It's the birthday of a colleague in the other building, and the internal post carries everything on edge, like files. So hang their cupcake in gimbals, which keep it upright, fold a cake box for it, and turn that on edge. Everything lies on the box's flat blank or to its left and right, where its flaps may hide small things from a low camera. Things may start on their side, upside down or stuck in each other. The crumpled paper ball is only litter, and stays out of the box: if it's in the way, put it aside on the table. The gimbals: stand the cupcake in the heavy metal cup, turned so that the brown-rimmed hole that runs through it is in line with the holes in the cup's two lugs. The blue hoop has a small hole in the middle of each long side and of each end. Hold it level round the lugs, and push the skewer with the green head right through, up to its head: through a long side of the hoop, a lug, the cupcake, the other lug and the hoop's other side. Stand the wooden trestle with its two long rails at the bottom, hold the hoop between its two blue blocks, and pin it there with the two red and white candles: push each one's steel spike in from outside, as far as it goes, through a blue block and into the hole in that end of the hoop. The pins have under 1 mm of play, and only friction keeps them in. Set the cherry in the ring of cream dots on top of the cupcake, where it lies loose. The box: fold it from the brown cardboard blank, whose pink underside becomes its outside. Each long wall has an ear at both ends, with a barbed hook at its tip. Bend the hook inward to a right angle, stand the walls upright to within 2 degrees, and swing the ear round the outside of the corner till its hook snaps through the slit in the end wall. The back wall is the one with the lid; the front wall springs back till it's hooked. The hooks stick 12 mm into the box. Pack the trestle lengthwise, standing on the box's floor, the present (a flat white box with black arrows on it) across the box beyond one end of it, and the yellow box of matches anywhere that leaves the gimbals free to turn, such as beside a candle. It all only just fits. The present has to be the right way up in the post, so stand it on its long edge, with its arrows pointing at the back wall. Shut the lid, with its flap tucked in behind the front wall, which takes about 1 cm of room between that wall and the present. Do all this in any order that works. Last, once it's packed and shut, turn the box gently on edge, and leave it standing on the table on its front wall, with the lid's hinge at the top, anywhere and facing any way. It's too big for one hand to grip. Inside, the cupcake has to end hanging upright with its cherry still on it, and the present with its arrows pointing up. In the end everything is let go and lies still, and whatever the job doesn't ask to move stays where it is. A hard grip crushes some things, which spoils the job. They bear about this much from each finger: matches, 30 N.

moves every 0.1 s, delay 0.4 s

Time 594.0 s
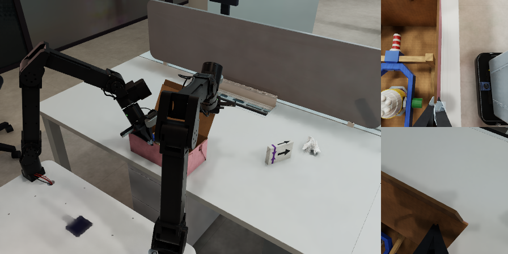C535 R518666507510573567599502483000 L468691490548580464439500421003

R502501500 L497505501
R500500499 L496505501
R498500500 L496505501
R497500500 L496505501
R497500500 L496505501
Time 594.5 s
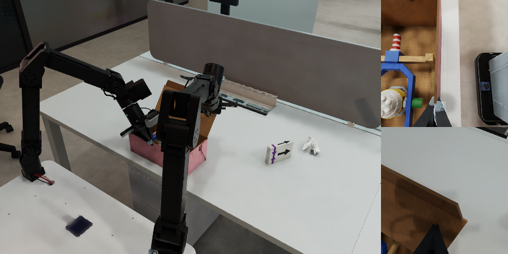C535 R520667509511573567598501482000 L468691490548580464439500421003

R497500500 L496505501
R497500500 L497505501
R497500500 L496505501
R497500500 L496505501
R497500500 L497505501
R498500500 L497505501
L496505501
R500503502 L496505501
R502504504 L496505501
R503505505 L496505501
R503507505 L497505500
R503508506 L497505500
R503508506 L496505500
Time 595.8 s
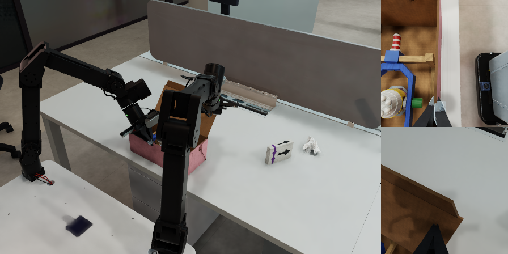C535 R520668509512574567598501482000 L468691490548580464439500421003

R502506504 L497505500
R500504502 L497505500
R500503501 L497505500
R500503501 L497505501
R500503501 L496505500
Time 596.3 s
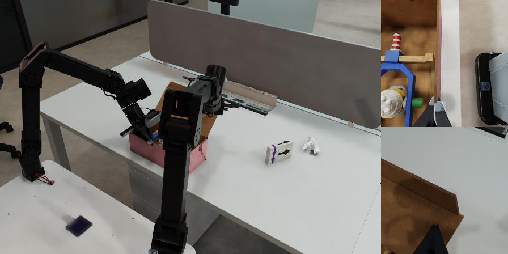C535 R522670511512574567598500482000 L468691490548580464439500421003

R500503501 L497505500
R500502501 L497505500
R500502501 L497505500
L497505500
L497505500
L497505500
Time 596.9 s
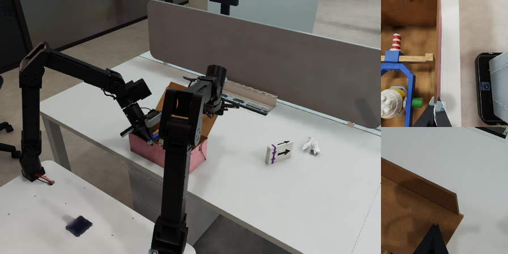C535 R522670511512573567598501482000 L468691490548580464439500421003

L497505500
L497505500
R500503502 L497505500
R502506503 L497505500
R502508504 L497505500
R502508504 L497505500
R501506503 L497505500
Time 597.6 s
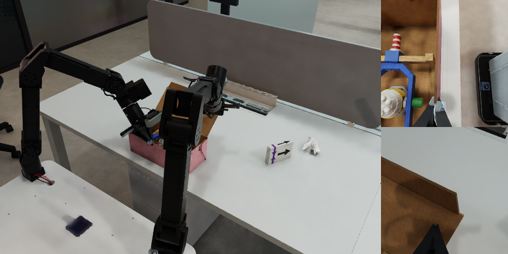C535 R522670511512573567598501482000 L468691490548580464439500421003

R501506502 L497505500
R502507502 L497505500
R501507502 L497505500
R500504501 L497505500
R500502500 L497505500
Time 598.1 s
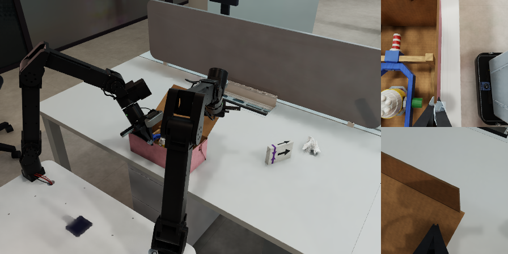C535 R523673513512573567598501482000 L468691490548580464439500421003

L497505500
L497505500
L497505500
L497505500
L497505500
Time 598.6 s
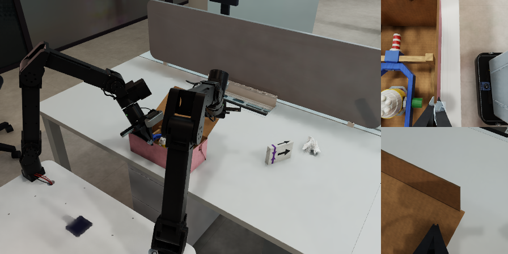C535 R524675514512573567598501482000 L468691490548580464439500421003

L497505500
L497505500
L497505500
L497505500
L497505500
L497505500
R501504500 L497505500
R501508501 L497505500
R501510502 L497505500
R502510502 L497505500
R501509502 L497505500
R501509501 L497505500
R501509501 L497505500
R501509501 L497505500
R500507500 L497505500
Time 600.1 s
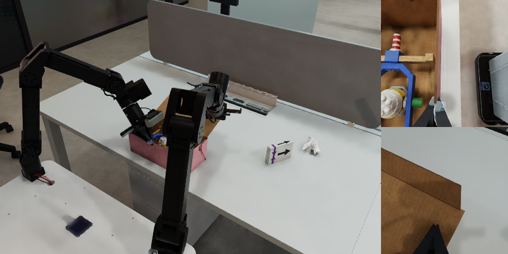C535 R524677515512573567598501482000 L468691490548580464439500421003

R500504500 L497505500
R500503499 L497505500
R500502499 L497505500
R499502499 L497505500
R499503499 L497505500
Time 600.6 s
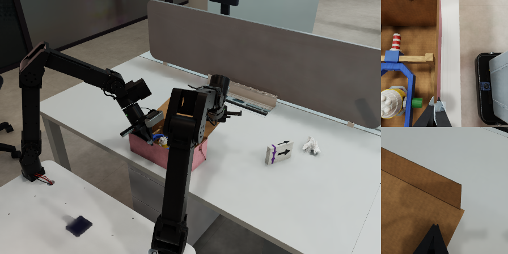C535 R525680515511573567598501482000 L468691490548580464439500421003

R500502499 L497505500
R500502499 L497505500
R500502499 L497505500
L497505500
L497505500
L497505500
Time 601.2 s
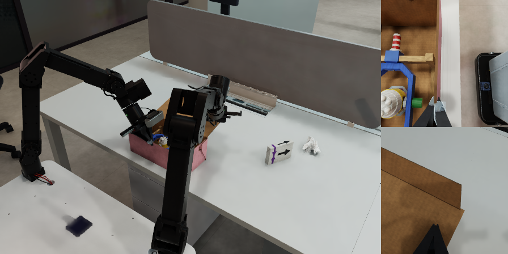C535 R525680515512573567598501482000 L468691490548580464439500421003

L497505500
L498504500501500502514
L499503500500500501509
L504496496498502497516
R500496500 L519477489495505488510
R492486496499496498514 L520476487495506487506
R484477492497491498508 L520476487495506487500
R476481492496485497509 L514469490495506487500
R474488494496482496500 L509461494495506487500
R472493496496480495512 L506455495495506487500
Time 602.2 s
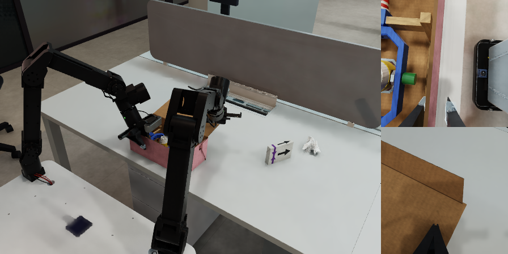C535 R525682515511574566598501482000 L463697494539587470444497417021

R472493497496480495509 L505454496495507487500
R473494497496480496513 L502462498495499487500
R473496496496480496509 L501468500495492486500
R473498496496480496513 L501473503496486486500
R472498496496480496509 L502473507497485486500
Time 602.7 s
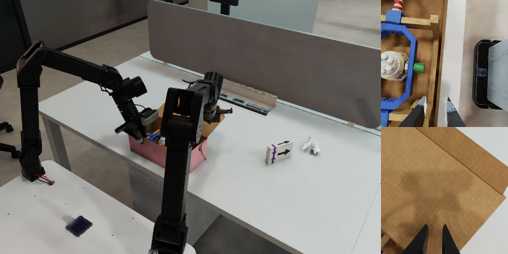C535 R514680510500581558600498504015 L460692496540587471445497416022

R472498496495480497513 L503473508498485486500
R472498496495480497509 L503473508498485486500
R472498495495480497513 L502473509499484486500
R472498495495480497509 L502472509499485486500
R472499495495480497513 L502472509499485485500
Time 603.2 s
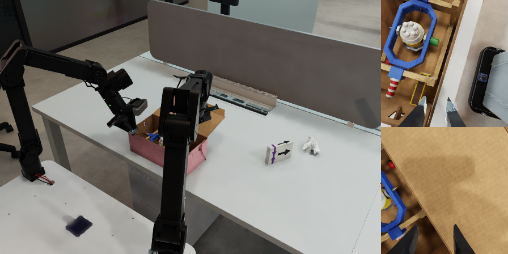C535 R500682506486588545593495537038 L451686503548586481467498406022

R473499495496480497509 L503473509499486486500
R483498497498487498505 L510476503499493487500
R485497498499489499509 L511476502500495487500
R485496500499489499509 L510476501500495487500
R484497500498488498505 L510475503500495487500
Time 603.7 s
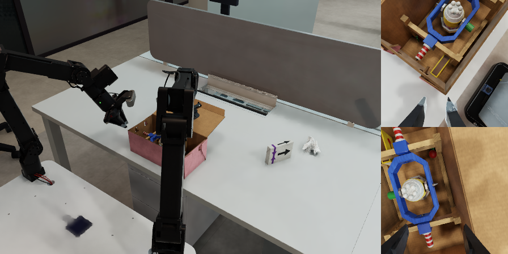C535 R487683502479594527576498564058 L442684511554584501501501400022

R487497500499491499500 L513477500500499487500
R495496501501496499500 L514478499500500487500
R499495503 L514477499501500487500
R501495505503500500500 L515477499501500487500
R501495505503500500500 L515477499501500488500
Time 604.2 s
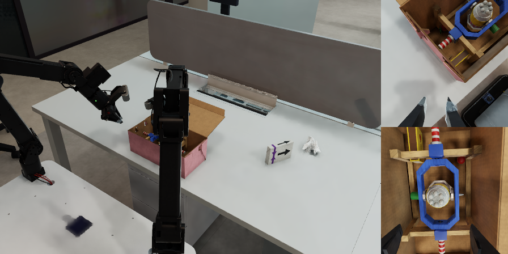C535 R480685500477596517563502578069 L438682516553584513521502402022

R500495505503500500500 L515477499501501488500
R500495505503500500500 L514478499501501488500
R500495504 L516479496500503488500
R500495503 L519479495500505488500
R500496502 L520479494500507488500
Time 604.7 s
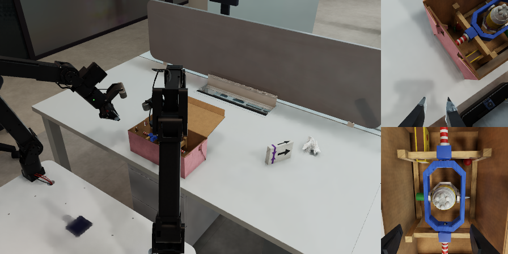C535 R479685499477596515561502579069 L435681519553583519531502405022

R500497502 L520480493501507489500
R500498501 L521480492501508489500
L521480493501508488500
L517483494500507490500
L512488494499505493500
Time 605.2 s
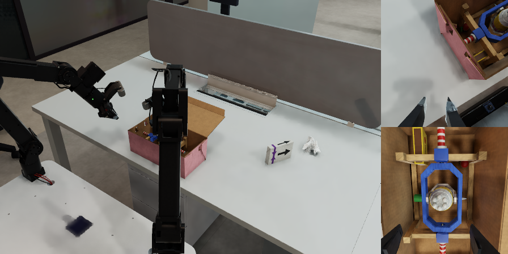C535 R479684500477596517561501579069 L433681520552582523537502407022

L507494496499503497500
L504497497
L502499499
hold
hold
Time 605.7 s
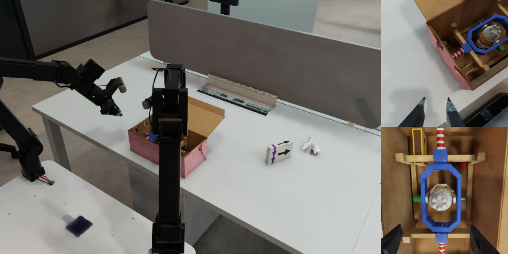C535 R479684500477596517561500579069 L438676519560577520532500405022

hold
hold
R503507500
R505513500
R505521500
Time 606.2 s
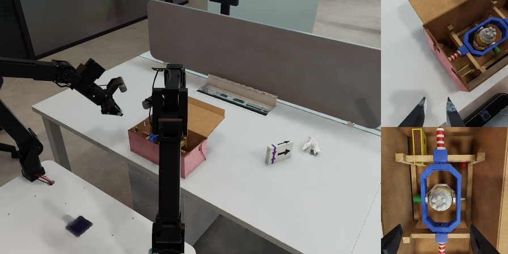C535 R479684500477596517561500579069 L438676518561577519531499405022

R503523501
R501516502
R500514502
R500516501
R500516500
R500514500
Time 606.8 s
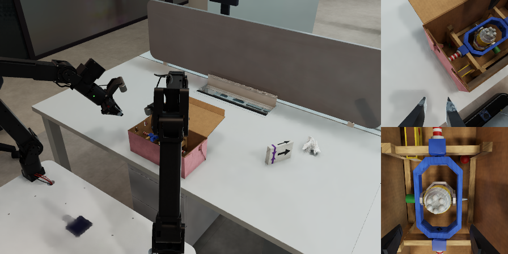C535 R480690500477596517561501579069 L438676518561577519531499405022

R500513500
R500513500
R500513500
R499514499
R499512499
